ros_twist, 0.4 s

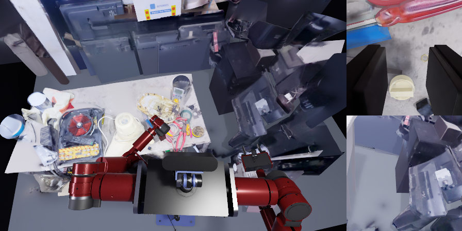R 286 -433 261, 93 2 -36, 13 -95 29, 78. L 423 151 103, 6 -6 -100, -85 -52 -2, 24. Camera -85 47 1392, 46 1 -89, 3 -100 1

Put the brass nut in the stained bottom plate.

right_twist: {linear: {x: 0.000, y: 0.000, z: 0.000}, angular: {x: 0.00, y: 0.00, z: 0.00}}
right_gripper: {position: 0.077}
left_twist: {linear: {x: -0.060, y: 0.002, z: -0.115}, angular: {x: 0.12, y: 0.13, z: -0.06}}
left_gripper: {position: 0.024}
